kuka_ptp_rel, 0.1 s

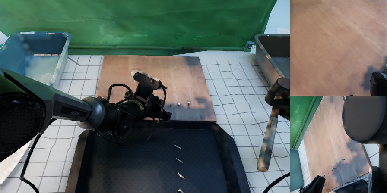R joints -35 92 -35 85 55 -58, 339 -318 124, 69 49 -53, -29 -49 -82, 19. L joints -37 117 -57 -1 -26 -1, 414 -11 57, 69 -51 -51, -58 -81 2, 6. Camera 0 47 531, 67 -3 -74, -1 -100 3

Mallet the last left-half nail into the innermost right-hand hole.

R: GRIP(0.0)
L: PTP_REL {A1 -0.02, A2 0.92, A3 -0.68, A4 -0.05, A5 -0.23, A6 0.03}
L: GRIP(1.0)
